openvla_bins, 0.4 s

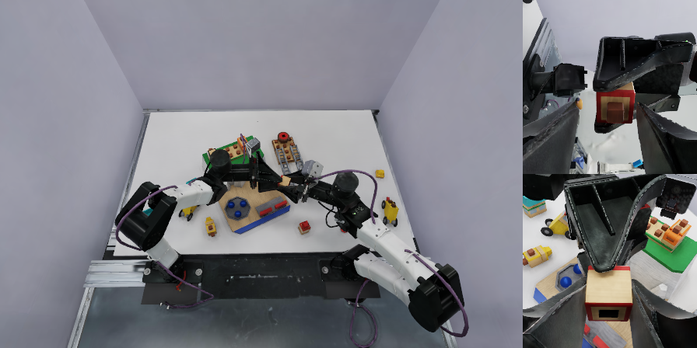R 67 27 810, -92 -33 21, 39 -84 38, 31. L 53 24 818, 100 -2 0, -1 -45 -89, 54. Camera 950, 1 -51 -86

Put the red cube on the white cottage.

128 128 128 128 128 128 49 128 128 128 128 128 129 150
